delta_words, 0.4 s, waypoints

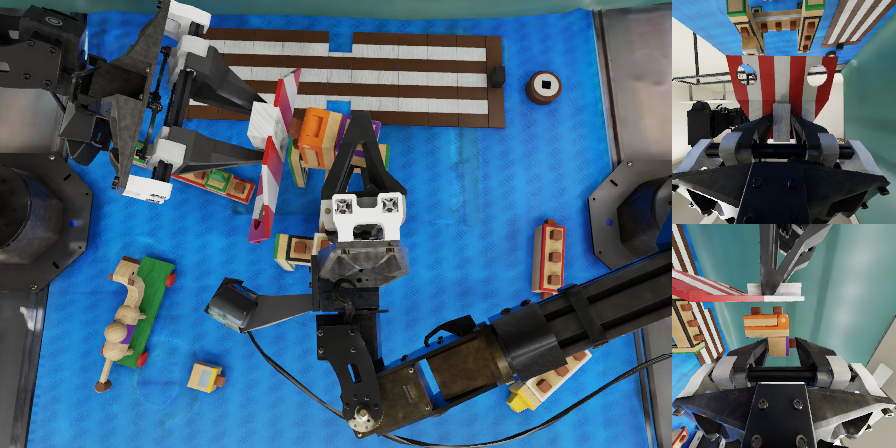R 20 362 145, -4 -5 100, -1 -100 -5, 41. L -67 375 157, 87 48 -12, 16 -4 99, 28. Camera 678, 0 98 20, 100 0 0

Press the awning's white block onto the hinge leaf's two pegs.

R right 3 up 11 away 1 tipleft 2 close 41 L right 2 down 14 away 5 tipright 1 close 28
